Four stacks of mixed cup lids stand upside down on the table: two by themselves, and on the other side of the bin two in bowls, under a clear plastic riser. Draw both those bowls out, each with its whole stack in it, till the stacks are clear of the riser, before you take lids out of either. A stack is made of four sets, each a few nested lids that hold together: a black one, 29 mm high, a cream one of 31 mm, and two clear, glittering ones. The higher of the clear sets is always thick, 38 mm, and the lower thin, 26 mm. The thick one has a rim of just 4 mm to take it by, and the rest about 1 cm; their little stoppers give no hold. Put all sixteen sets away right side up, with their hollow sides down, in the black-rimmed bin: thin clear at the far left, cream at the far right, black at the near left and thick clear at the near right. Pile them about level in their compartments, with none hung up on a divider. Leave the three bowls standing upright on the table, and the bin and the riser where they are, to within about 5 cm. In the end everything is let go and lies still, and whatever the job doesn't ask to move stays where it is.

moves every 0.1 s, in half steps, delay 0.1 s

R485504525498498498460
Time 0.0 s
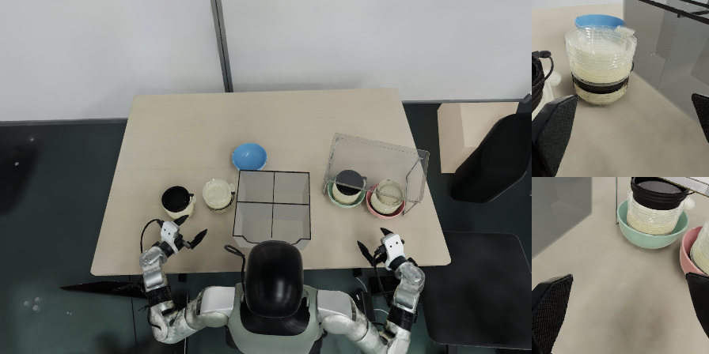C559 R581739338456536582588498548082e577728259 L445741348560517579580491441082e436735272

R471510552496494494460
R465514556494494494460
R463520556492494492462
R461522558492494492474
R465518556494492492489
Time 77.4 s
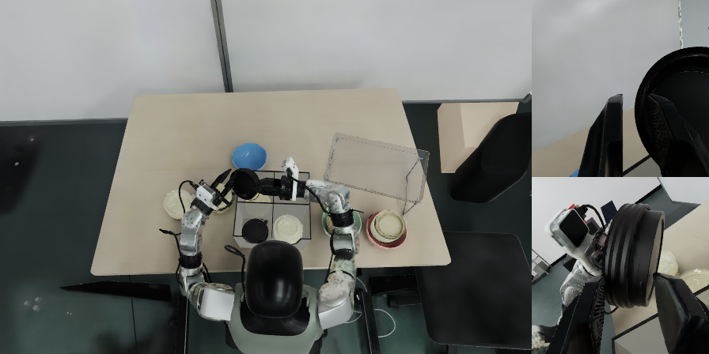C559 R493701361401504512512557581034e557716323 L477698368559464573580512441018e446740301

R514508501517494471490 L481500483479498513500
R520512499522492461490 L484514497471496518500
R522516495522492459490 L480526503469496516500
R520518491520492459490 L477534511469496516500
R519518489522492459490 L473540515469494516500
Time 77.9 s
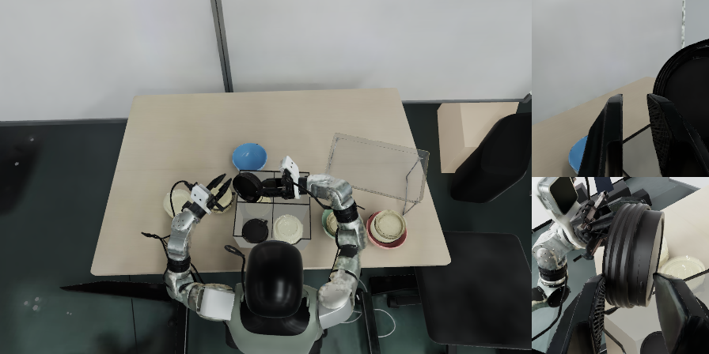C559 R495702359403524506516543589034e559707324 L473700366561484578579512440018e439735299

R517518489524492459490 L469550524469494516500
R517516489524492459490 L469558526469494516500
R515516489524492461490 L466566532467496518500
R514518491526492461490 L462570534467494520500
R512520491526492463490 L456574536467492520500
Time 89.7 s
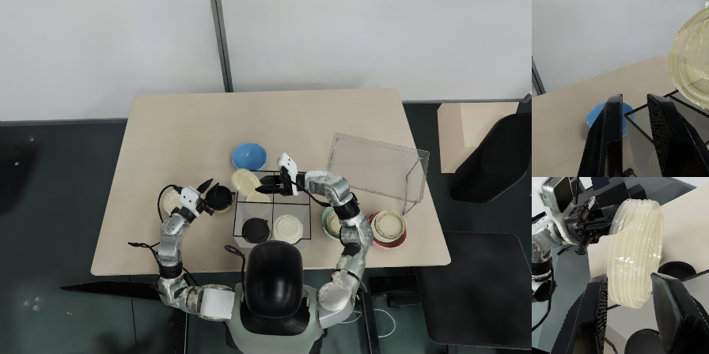C559 R494701361404527507517539591031e560702324 L462706365552497585585507448018e436733294

R515514513513500473490 L444536509480488505500
R515516515515500471490 L437540511478486507500
R515512515515502473490 L441538511480486507500
R517514517515502473490 L439538511480486507500
R517514519517500471490 L435544511476486507500
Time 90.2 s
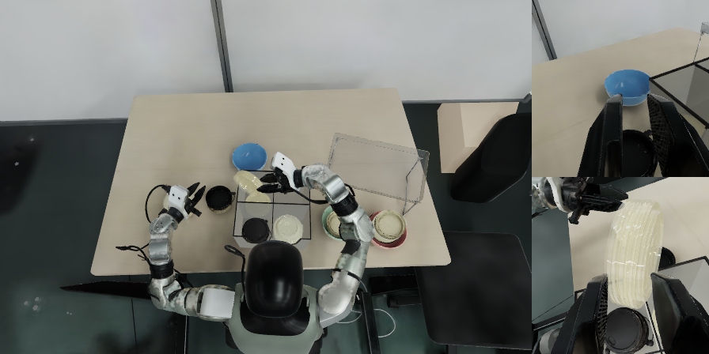C559 R495702362411544508520523595031e559694324 L451714367546512588588503454018e432729292

R517512519515500475490 L441540511478488507500
R517518523517500473490 L439542511478488507500
R515522525519500471490 L435544513478488509500
R513520523517502473490 L441536511482488509500
R511528527515500473490 L439538513480488507500
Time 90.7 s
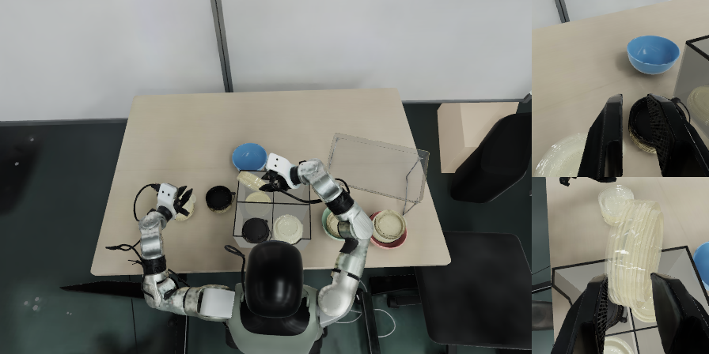C559 R497703364421560511519506598031e556689324 L439723370538530588592501460018e430725292

R510534532517500471490 L435542513478486509500
R510530530517500475490 L441536511482488509500
R510540534519500473490 L438542509478488509500
R508552540521498471490 L435542511476486509500
R506544536517498475490 L440534509480486509500
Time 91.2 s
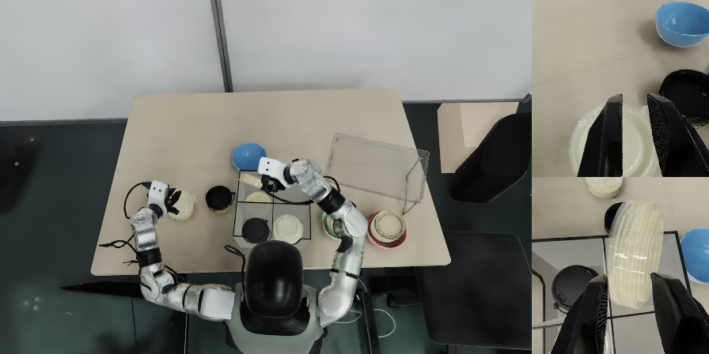C559 R496710368433573516514492599031e552688324 L428730373529544585594501467018e429720296

R506550538517498475490 L446542505478488507500
R506560538517500473490 L448538505478488507500
R504564536517498475490 L446534507480488509500
R510562532515502479490 L458534500480488509500
R511552525513502483490 L470526496484490507500
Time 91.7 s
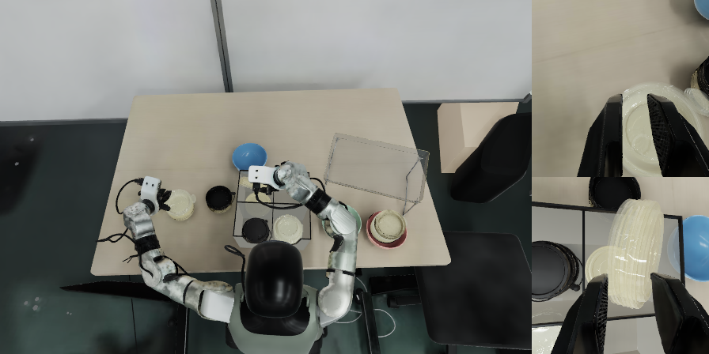C559 R495722373446582521505478598031e547691326 L418737376520557580597501474018e431715303

R509542520511502485490 L482520497486492505500
R507534516507500488490 L486514499490494503500
R509530514507502490490 L488512499492496502500
R509524514506502492490 L490510497494496502500
R511520513506504494490 L492508500494498502500
